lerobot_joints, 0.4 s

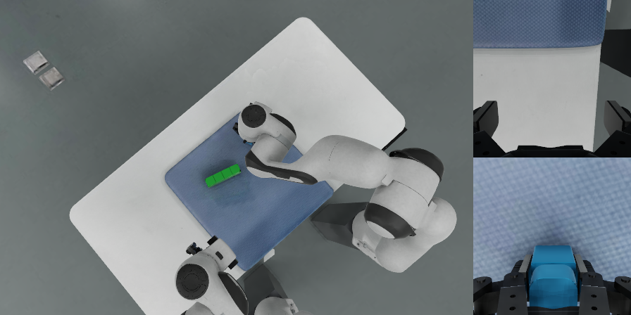R joints 8 17 6 -123 -3 140 40, 552 -111 49, 0 0 -100, -93 -36 0, 30. L joints 0 -41 0 -145 0 101 44, 323 254 286, -5 -1 -100, -100 -2 5, 85. Camera 389 93 1402, 10 -9 -99, -65 -76 0
{"right_j1.pos": 8.1, "right_j2.pos": 17.4, "right_j3.pos": 5.7, "right_j4.pos": -122.6, "right_j5.pos": -2.8, "right_j6.pos": 139.5, "right_j7.pos": 39.7, "right_grip.pos": 35, "left_j1.pos": 0.1, "left_j2.pos": -41.2, "left_j3.pos": 0.4, "left_j4.pos": -145.4, "left_j5.pos": -0.1, "left_j6.pos": 101.5, "left_j7.pos": 44.3, "left_grip.pos": 100}

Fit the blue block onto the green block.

{"right_j1.pos": 7.6, "right_j2.pos": 12.4, "right_j3.pos": 6.0, "right_j4.pos": -122.8, "right_j5.pos": -1.7, "right_j6.pos": 135.3, "right_j7.pos": 38.2, "right_grip.pos": 0, "left_j1.pos": 0.1, "left_j2.pos": -41.2, "left_j3.pos": 0.4, "left_j4.pos": -145.4, "left_j5.pos": -0.1, "left_j6.pos": 101.5, "left_j7.pos": 44.3, "left_grip.pos": 100}
